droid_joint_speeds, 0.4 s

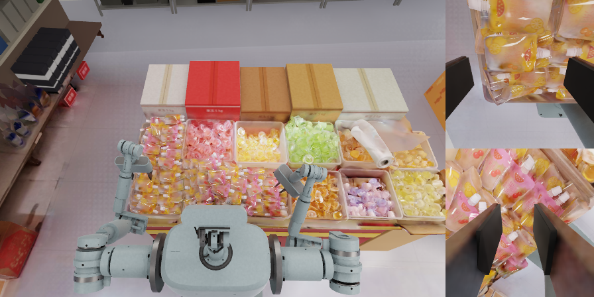R joints 123 -93 -79 -111 2 130 43, 413 -294 261, 17 14 -98, -75 -62 -22, 30. L joints -119 -86 104 -112 -11 133 -18, 466 415 270, 1 1 -100, -1 -100 -1, 88. Camera -129 -34 1527, 52 2 -85, 2 -100 -2

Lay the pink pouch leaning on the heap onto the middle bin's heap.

[0.00, -0.43, 0.19, 0.13, -0.21, -0.17, 1.04, 0.68, 0.00, 0.00, 0.00, 0.00, 0.00, 0.00, 0.00, 0.01]
